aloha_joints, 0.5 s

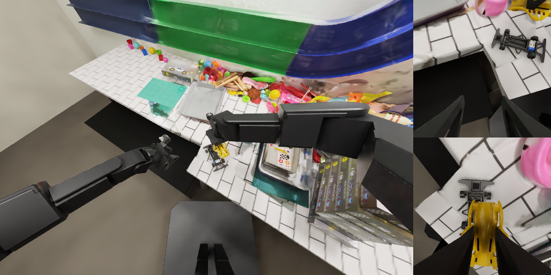R joints -56 15 97 -86 -75 -49 65, 505 -21 111, 2 0 -100, 45 -89 1, 27. L joints 9 -49 -50 102 40 -4 -27, 446 180 108, 46 -52 -72, -73 -69 2, 47. Torso joints 20. Base. Camera 222 28 645, 50 1 -87, 1 -100 0
[0.158, -0.856, -0.866, 1.772, 0.692, -0.074, -0.468, 0.47, -0.981, 0.254, 1.687, -1.509, -1.312, -0.860, 1.135, 0.27, 0.020, 0.000, 0.000, 0.000]

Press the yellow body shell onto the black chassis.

[0.173, -0.883, -0.866, 1.744, 0.692, -0.144, -0.417, 0.48, -0.902, 0.164, 1.671, -1.310, -1.320, -0.812, 1.069, 0.00, 0.020, 0.000, 0.000, 0.004]
